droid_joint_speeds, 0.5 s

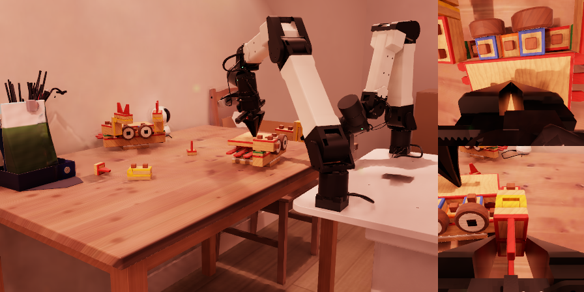R joints 68 93 17 35 60 -145, 243 -110 79, 94 3 -35, 4 -100 1, 31. L joints -35 129 113 -64 13 -36, 371 -2 92, -2 -27 -96, -2 96 -27, 0. Camera -296 1139 334, 56 -80 -21, -82 -58 0

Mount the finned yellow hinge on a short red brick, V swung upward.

[0.01, -0.01, 0.00, -0.01, 0.01, 0.01, 0.79, 0.00, 0.01, 0.01, -0.01, 0.01, 0.01, 0.99]
